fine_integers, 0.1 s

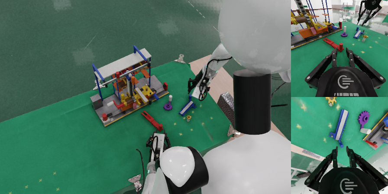R 503 -228 56, 22 10 -97, 71 67 22, 34. L 374 36 39, 77 -51 -37, -55 -83 1, 36. Camera -133 351 1196, 52 -24 -82, -42 -91 0
50257,-22765,5590,11813,27243,2635,3426,37370,3631,3949,22634,-6767,15273,3593

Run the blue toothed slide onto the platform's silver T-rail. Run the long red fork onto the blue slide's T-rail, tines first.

50225,-22864,5494,5911,28797,2045,3452,37516,3753,4015,22646,-6728,15316,3630
